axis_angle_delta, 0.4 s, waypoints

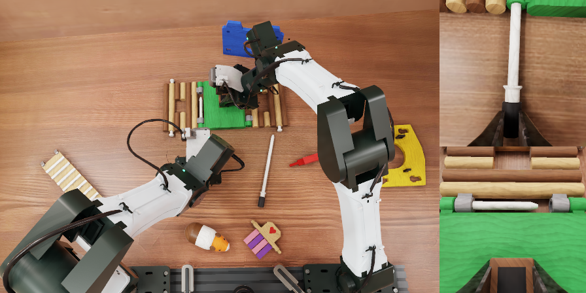R 441 22 36, -1 67 -74, 100 3 1, 26. L 280 83 17, 50 1 -86, 2 -100 -1, 13. Camera 50 10 786, 33 3 -94, -1 -100 -4

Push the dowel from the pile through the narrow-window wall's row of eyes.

right position: 0.0 0.0 0.0; rotation: -0.14 0.90 -0.42 0.1; gripper: 0.0
left position: 0.6 -0.2 0.1; rotation: 0.09 -0.46 0.88 0.7; gripper: 0.0
